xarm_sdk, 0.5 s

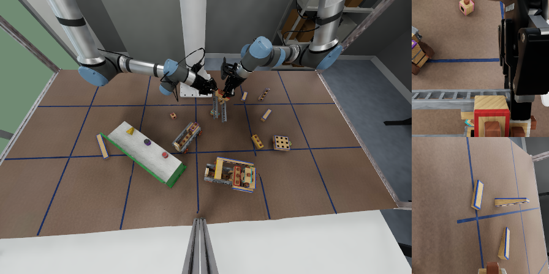R 269 126 212, -3 82 -56, 11 56 82, 32. L 308 173 230, -12 -31 -94, -99 6 10, 32. Camera 857 1 809, -41 7 -91, 6 100 5
right.set_servo_cartesian([269.1, 125.9, 211.8, 124.6, -6.3, 178.1])
right.set_gripper_position(308)
left.set_servo_cartesian([307.7, 172.6, 230.1, 173.9, -18.2, -91.8])
left.set_gripper_position(306)

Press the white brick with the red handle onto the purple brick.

right.set_servo_cartesian([269.3, 126.2, 212.6, 124.5, -6.3, 178.1])
right.set_gripper_position(453)
left.set_servo_cartesian([307.7, 172.8, 230.6, 173.8, -18.2, -91.8])
left.set_gripper_position(2)
